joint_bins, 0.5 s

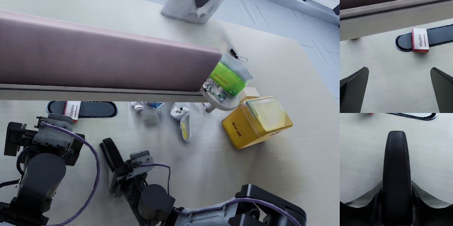R joints 44 115 32 65 34 6, 362 -84 31, 96 15 -25, 17 -98 7, 31. L joints -32 107 43 54 -17 -3, 438 92 111, 95 -26 -16, -26 -97 0, 87. Camera 150 195 700, 41 -56 -72, -29 -83 48

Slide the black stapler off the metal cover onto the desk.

162 135 99 159 161 140 55 128 128 128 128 128 128 255
